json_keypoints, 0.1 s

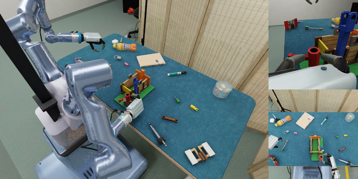R 262 -107 96, 29 94 -19, 96 -29 1, 34, tips -6 69 134, -4 125 141, -12 86 85, -30 85 81, -49 91 78. L 382 280 185, 16 -32 -93, 92 -31 26, 19, tips -8 73 133, -6 118 140, 5 86 86, 23 87 81, 41 93 79. Camera -130 -521 780, 49 47 -73, 68 -73 0
{"right": {"points": [228.0, -219.3, 118.8, 236.7, -98.9, 95.6, 288.0, -114.4, 96.2], "thumb": [-5.7, 68.6, 133.9], "index": [-4.3, 124.6, 141.0], "middle": [-12.1, 86.0, 85.1], "ring": [-30.1, 85.5, 80.6], "little": [-49.2, 91.0, 77.9]}, "left": {"points": [362.9, 318.1, 297.3, 399.7, 273.6, 190.3, 363.6, 285.7, 180.1], "thumb": [-7.7, 72.7, 133.4], "index": [-5.9, 117.6, 140.3], "middle": [4.7, 86.0, 85.6], "ring": [22.6, 87.0, 81.0], "little": [41.2, 93.4, 78.5]}}

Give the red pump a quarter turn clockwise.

{"right": {"points": [226.5, -223.6, 121.8, 233.0, -102.2, 99.5, 289.8, -119.6, 100.4], "index": [-4.3, 123.9, 140.8], "middle": [-12.1, 85.9, 85.2]}, "left": {"points": [362.9, 317.9, 297.4, 401.3, 273.0, 190.8, 362.1, 286.0, 179.7], "thumb": [-7.7, 73.2, 133.3], "index": [-5.9, 117.2, 140.1], "ring": [22.6, 87.0, 81.1]}}
